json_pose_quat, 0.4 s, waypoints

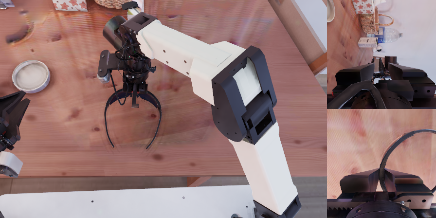R 336 1 47, -5 6 -100, -99 9 5, 8. L 245 228 198, 84 -53 -10, 9 -6 99, 29. Camera -2 -2 725, 38 -10 -92, -5 -100 8
{"right": {"position": [0.336, 0.001, 0.047], "rotation": [0.003, -0.673, 0.738, 0.038], "gripper": 0.008}, "left": {"position": [0.245, 0.228, 0.198], "rotation": [0.584, 0.651, 0.359, 0.326], "gripper": 0.029}}

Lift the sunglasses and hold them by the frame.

{"right": {"position": [0.344, 0.013, 0.055], "rotation": [0.059, -0.566, 0.813, 0.124], "gripper": 0.000}, "left": {"gripper": 0.031}}
